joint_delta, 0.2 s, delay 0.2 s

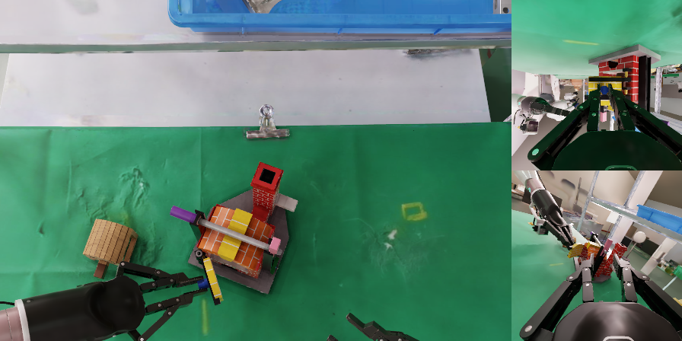R joints 16 -45 -45 55 8 -78 -99, 289 -103 165, 63 78 1, 70 -57 42, 34. L joints -69 34 92 -56 1 59 -133, 353 99 77, 30 -85 -42, 94 35 -3, 14. Camera 249 10 891, 33 1 -94, 2 -100 0

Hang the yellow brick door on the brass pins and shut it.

R500500500500500500500501 L510515498527498512506486
